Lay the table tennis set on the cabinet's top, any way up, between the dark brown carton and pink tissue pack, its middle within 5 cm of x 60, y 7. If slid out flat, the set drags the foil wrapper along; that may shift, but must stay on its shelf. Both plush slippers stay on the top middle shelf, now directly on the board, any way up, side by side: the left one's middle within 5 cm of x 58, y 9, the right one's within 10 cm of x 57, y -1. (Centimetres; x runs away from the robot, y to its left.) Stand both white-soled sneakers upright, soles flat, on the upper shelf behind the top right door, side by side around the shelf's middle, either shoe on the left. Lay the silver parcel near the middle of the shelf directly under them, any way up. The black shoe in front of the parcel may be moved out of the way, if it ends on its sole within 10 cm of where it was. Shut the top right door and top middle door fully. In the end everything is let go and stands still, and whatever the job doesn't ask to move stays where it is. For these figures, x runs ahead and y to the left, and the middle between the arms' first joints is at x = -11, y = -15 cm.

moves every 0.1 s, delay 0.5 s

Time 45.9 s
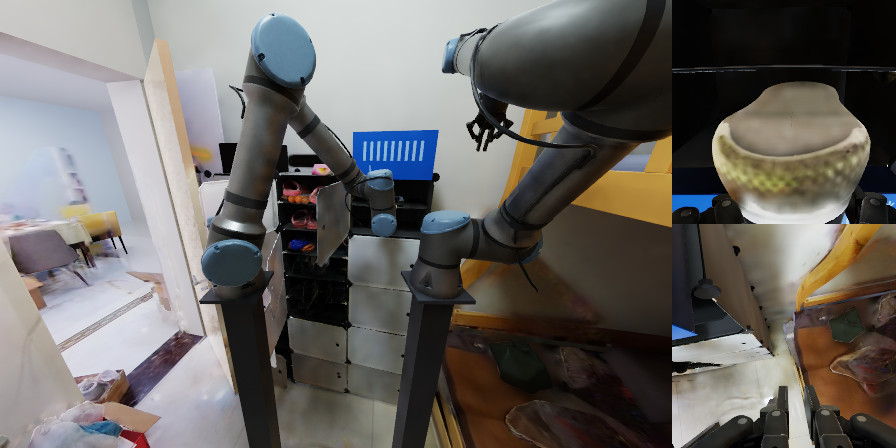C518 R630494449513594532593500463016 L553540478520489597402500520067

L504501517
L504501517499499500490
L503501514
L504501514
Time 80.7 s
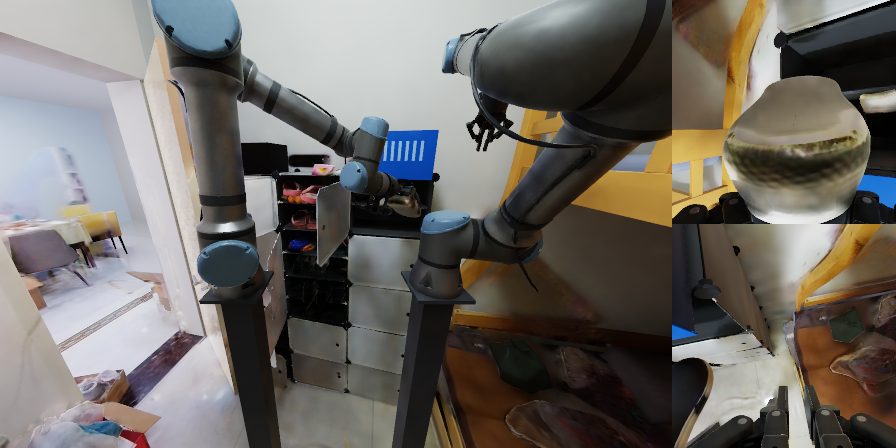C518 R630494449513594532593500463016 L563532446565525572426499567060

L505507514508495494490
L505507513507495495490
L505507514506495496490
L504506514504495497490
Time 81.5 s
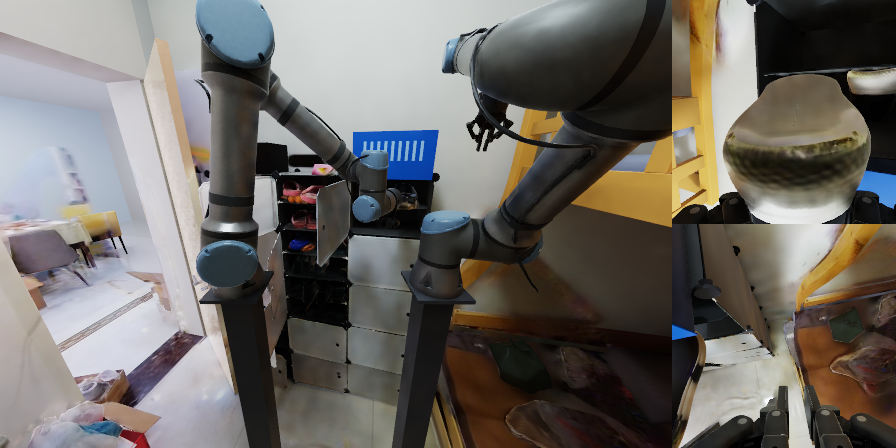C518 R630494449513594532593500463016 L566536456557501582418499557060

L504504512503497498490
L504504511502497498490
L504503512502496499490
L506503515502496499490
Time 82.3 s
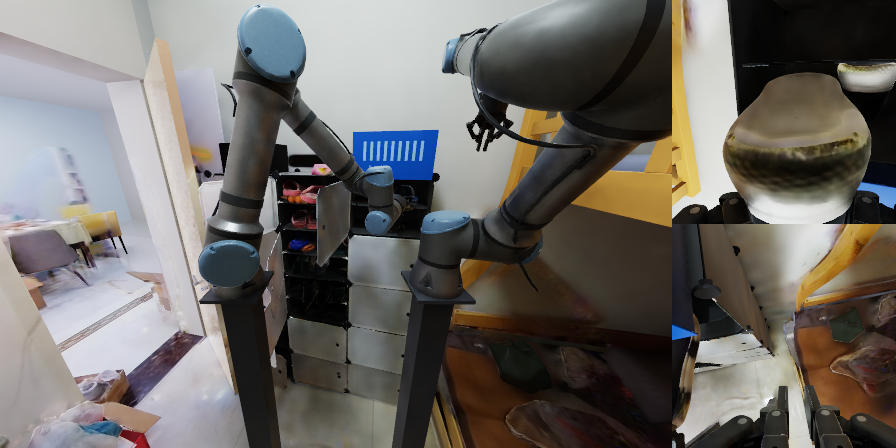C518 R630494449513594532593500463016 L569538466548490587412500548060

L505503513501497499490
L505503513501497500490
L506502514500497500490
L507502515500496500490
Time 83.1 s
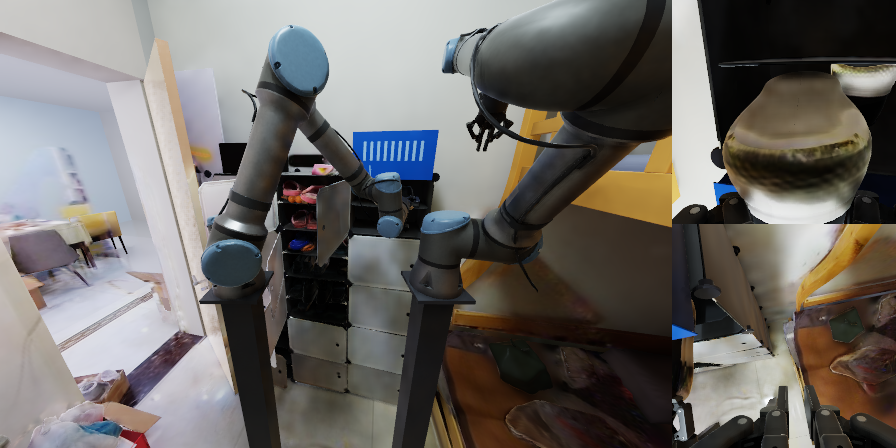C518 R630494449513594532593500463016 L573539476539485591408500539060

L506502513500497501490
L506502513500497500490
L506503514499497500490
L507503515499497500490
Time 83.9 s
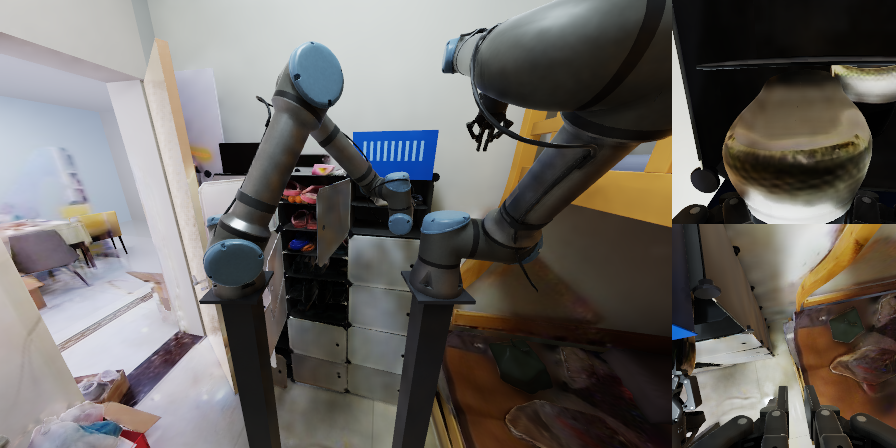C518 R630494449513594532593500463016 L578539486532485594405500532060

L506503513
L505503513500497500490
L504504514500497500490
L504504516500496500490
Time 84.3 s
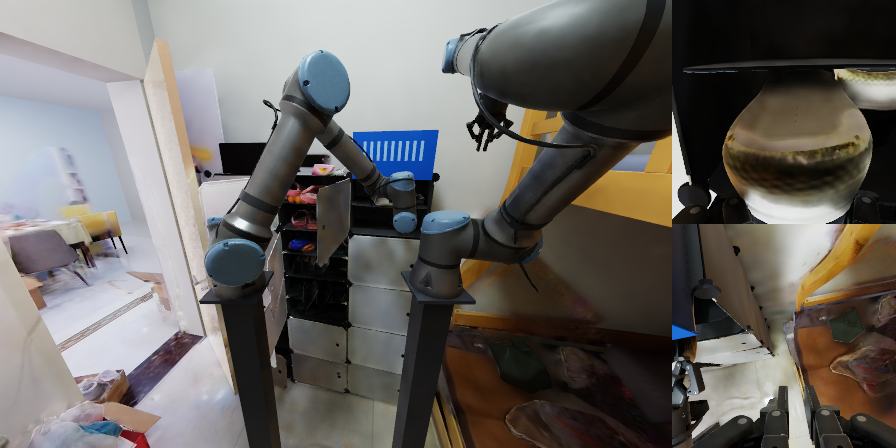C518 R630494449513594532593500463016 L580540492528485595404500528059

L504504516500497500490
L505504516500497500490
L505505516500497500490
L505504516500497500490
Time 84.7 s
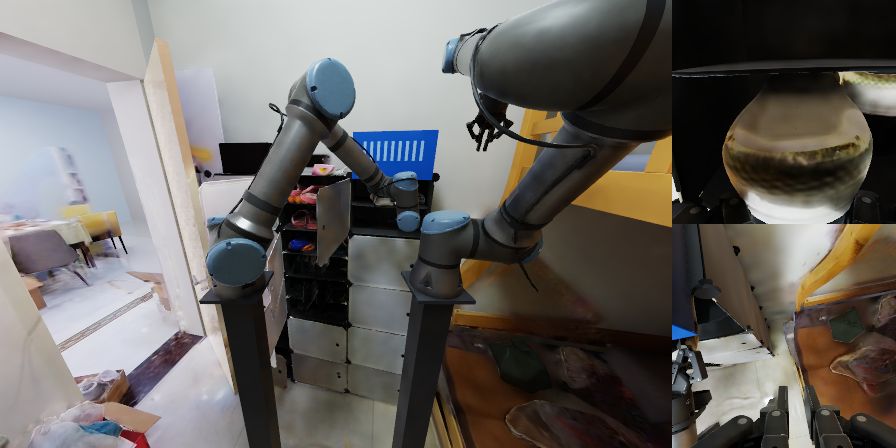C518 R630494449513594532593500463016 L582540497525485596403500525059

L503504513500497500490
L503504513
L503504512500498501490
L503504514
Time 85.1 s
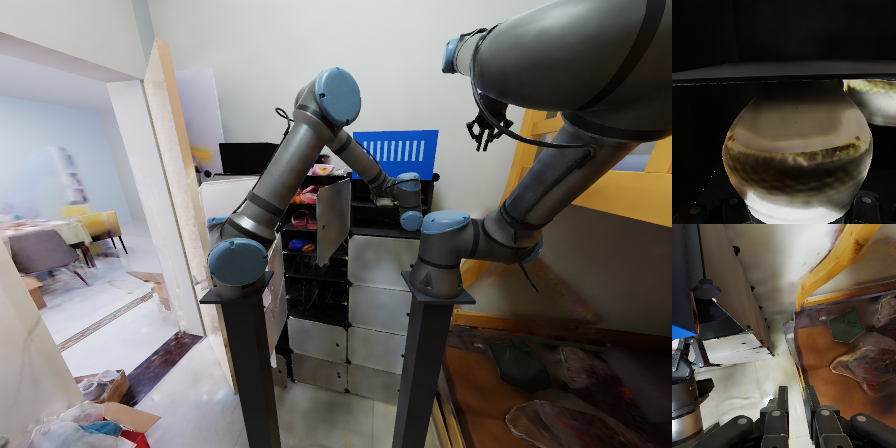C518 R630494449513594532593500463016 L584541503521485597402500521059

L503504512500498501490
L502504511
L502504509
L501504509500499500490
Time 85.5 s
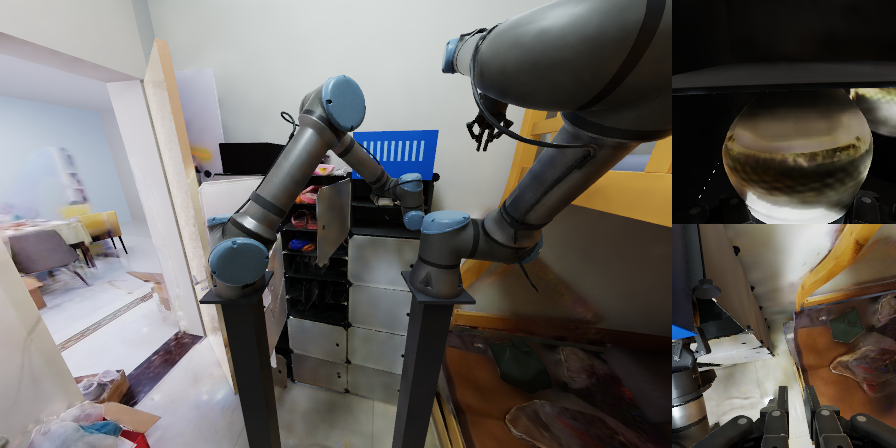C518 R630494449513594532593500463016 L585541508518485597402500518059

L502503508
L502503507
L502503506500499500490
L502503505
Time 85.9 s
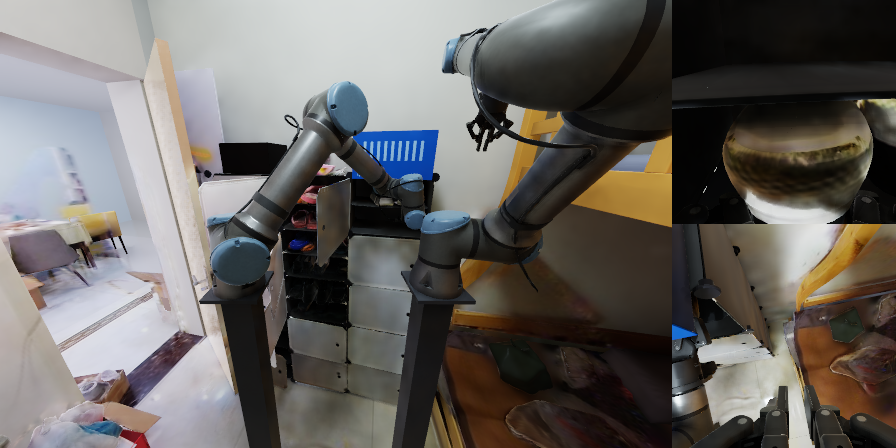C518 R630494449513594532593500463016 L586542512516485598401500516059

L501503505
L501503505
L501503505
L501503504500499500490
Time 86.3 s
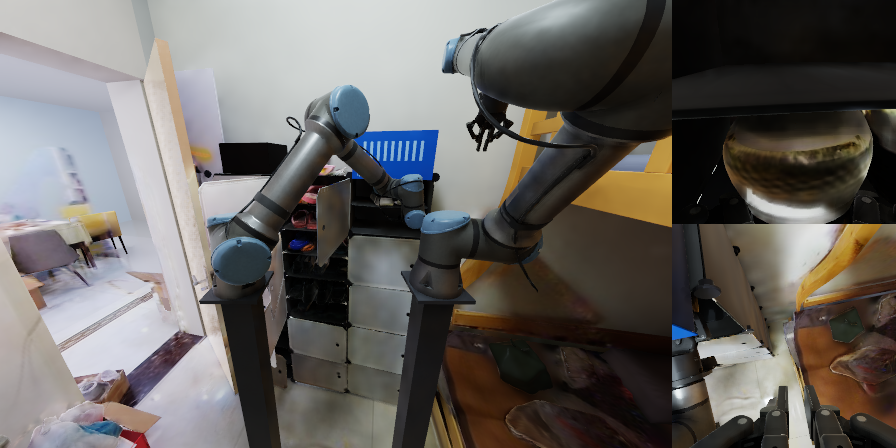C518 R630494449513594532593500463016 L587542515515485598401500515059

L501503503
L501503503
L501503502
L501503502
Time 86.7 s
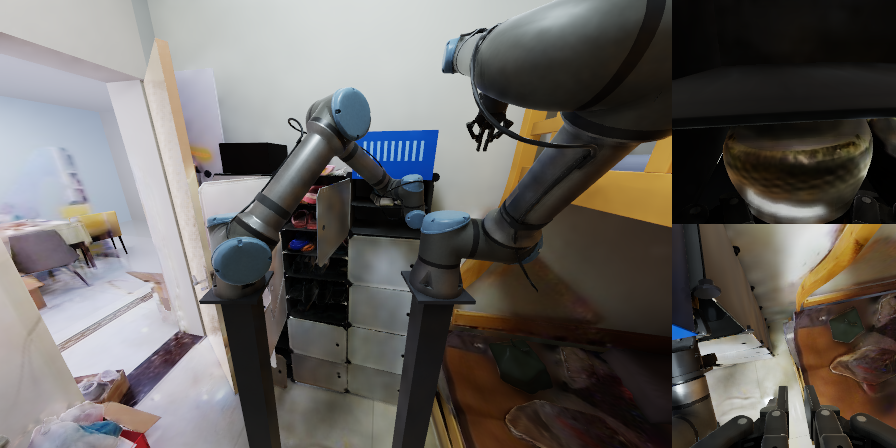C518 R630494449513594532593500463016 L587543517514484598401500514059

L500504502
L501504502
L500504502
L501505502
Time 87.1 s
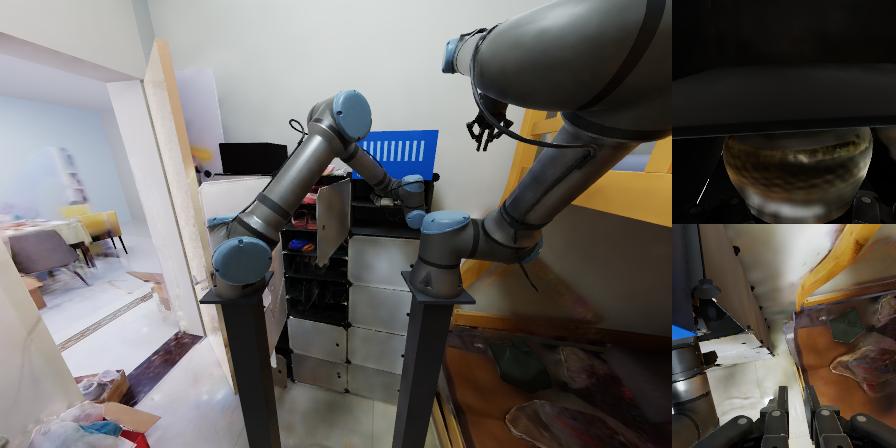C518 R630494449513594532593500463016 L587543518513484598401500513059

L500505502
L501505502
L500504502
L501504502
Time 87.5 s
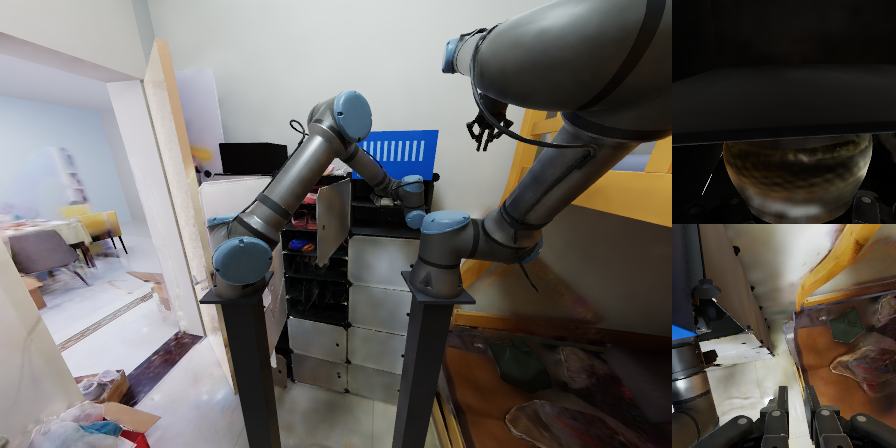C518 R630494449513594532593500463016 L587543518513484598401500514059

L500503501
L500503501
L500502500
hold
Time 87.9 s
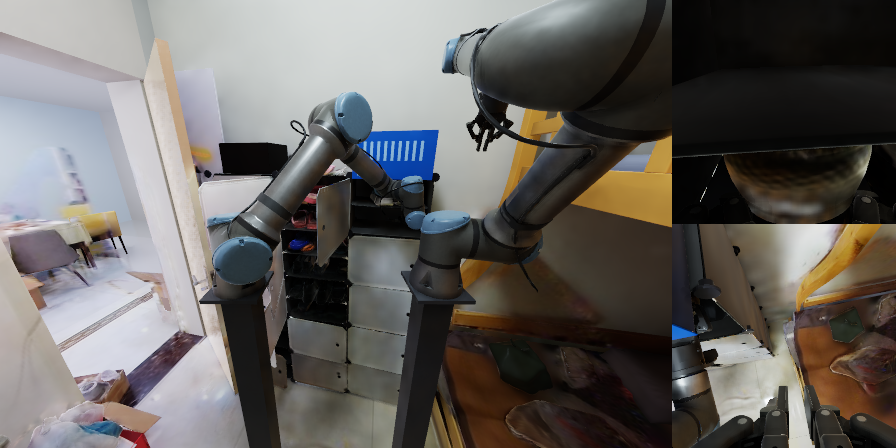C518 R630494449513594532593500463016 L588544519513484598401500514059

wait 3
L500501500500499500523
L500500500500499500523
L500500500500499500523
L500499500500500500517
hold
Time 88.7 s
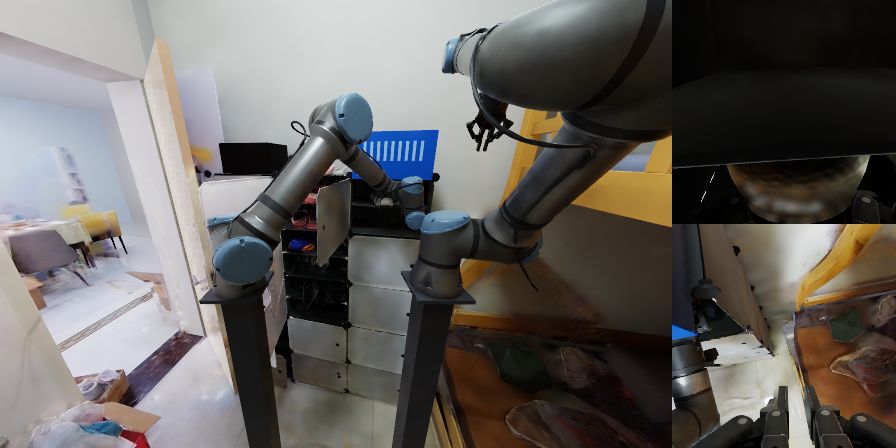C518 R630494449513594532593500463016 L588545520513484598401500514059

hold
hold
hold
hold
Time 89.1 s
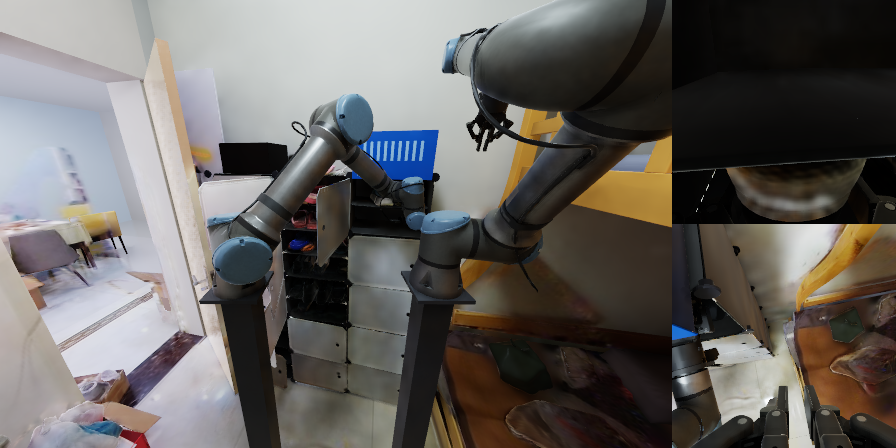C518 R630494449513594532593500463016 L588545520513484598401500513080

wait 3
L499500494499500500500
L498500488
L497499483498500501500
L497499483498500501500
L496499484497500501500
L496500484
L496500484497500500500
L498500486
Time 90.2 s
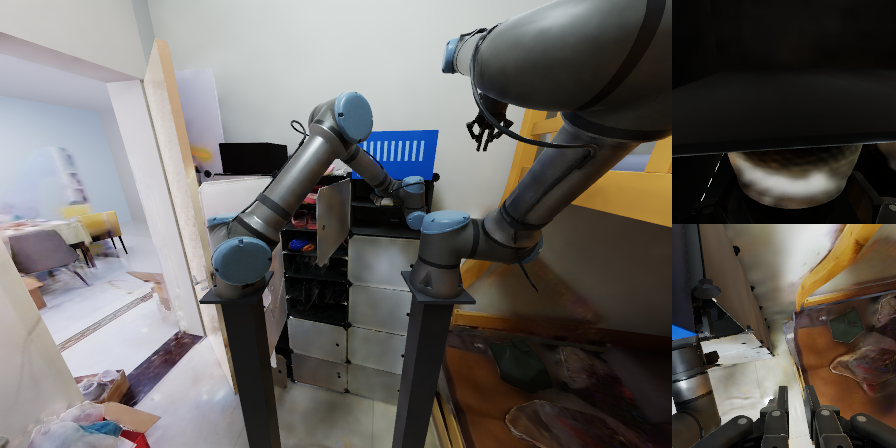C518 R630494449513594532593500463016 L587545517513485598401500513082

L497498486497501500500
L497497486497501501500
L496496484496501501500
L496496485497500501500
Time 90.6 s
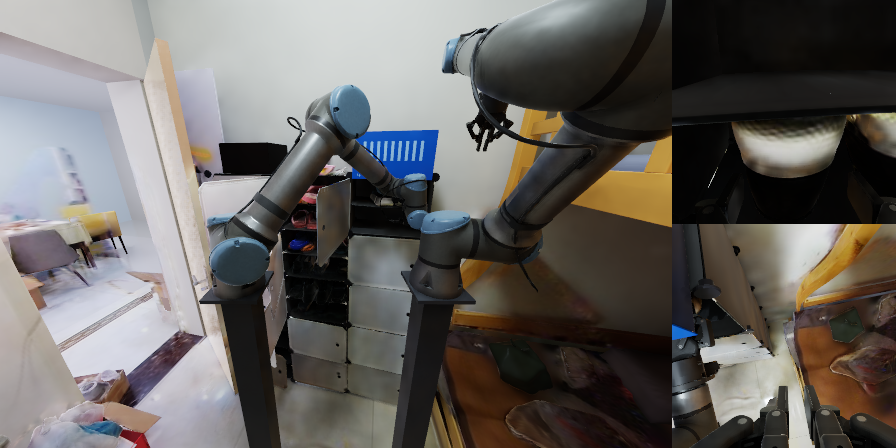C518 R630494449513594532593500463016 L586544511513488599401500513082

L496495485497501500500
L495496484497501500500
L496496484496501500500
L497497489
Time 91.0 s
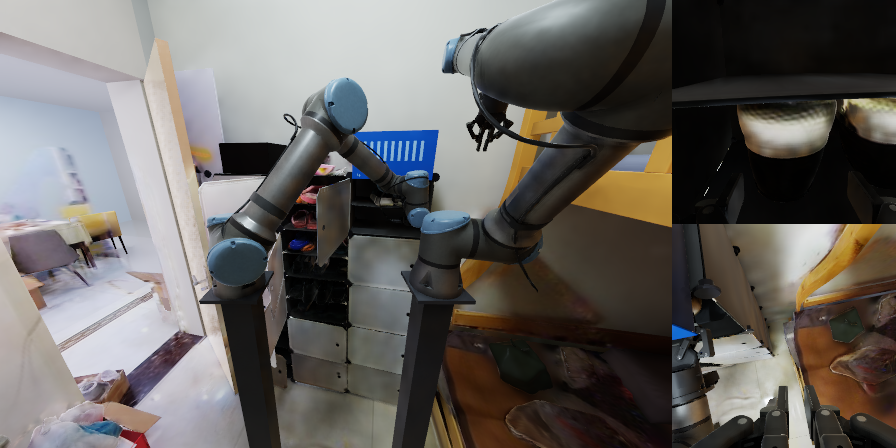C518 R630494449513594532593500463016 L585544506513492599401499513082

L492487478493502501500
L486475465489504502500
L477465456485506503500
L473465460485506503500
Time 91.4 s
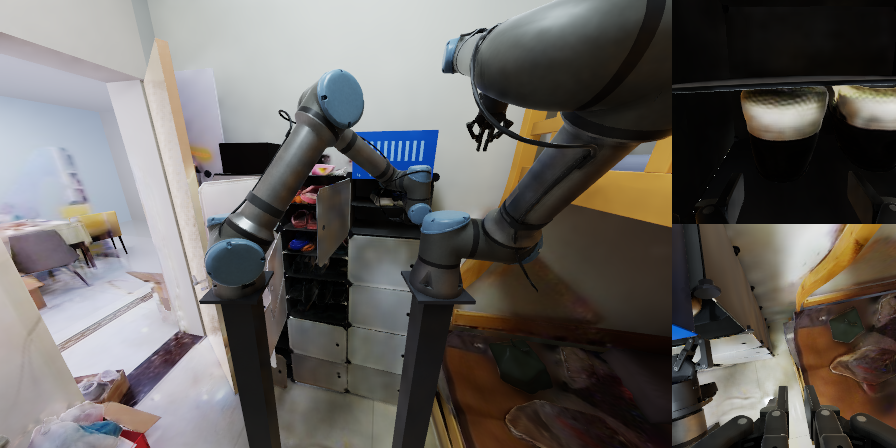C518 R630494449513594532593500463016 L583542501514496599401500514082

L466465468485507503500
L461465473486507503500
L456464478487508503500
L456464480487508503500
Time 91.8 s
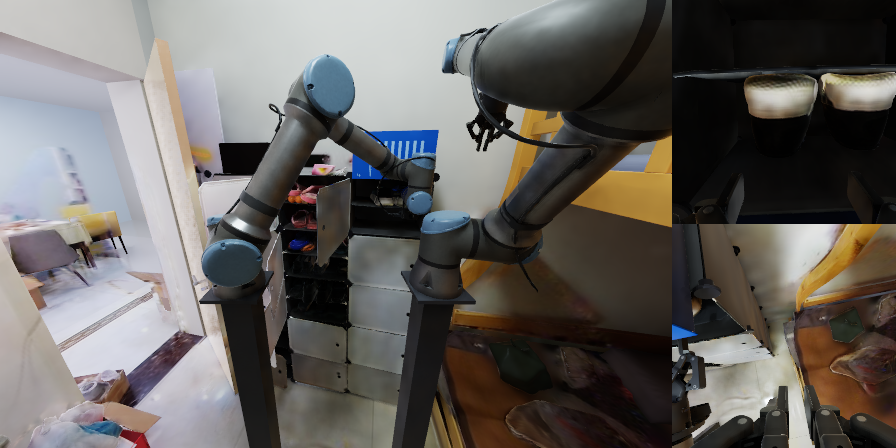C518 R630494449513594532593500463016 L580536491517507598402499517082

L454464483489507503496
L453465487490505503500
L450466492493503503489
L449466495494503502493
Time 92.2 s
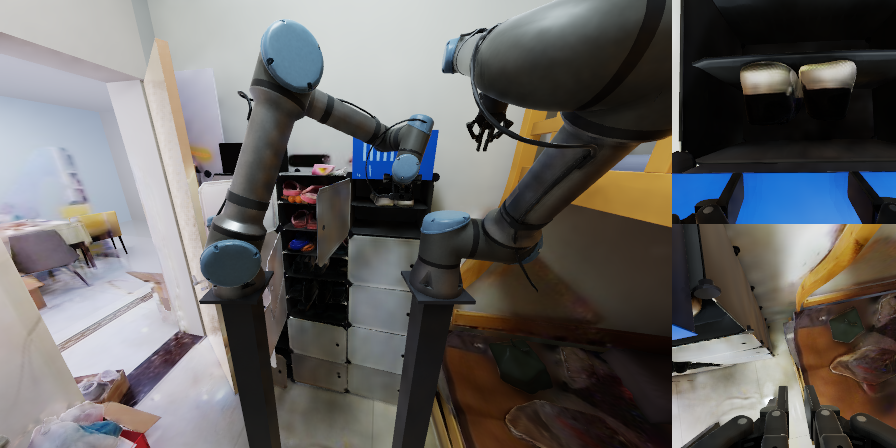C518 R630494449513594532593500463016 L567523480525525594403499526082

L448466496496502502487
L448466497496502502493
L449467497496502502487
L448467497496503502492
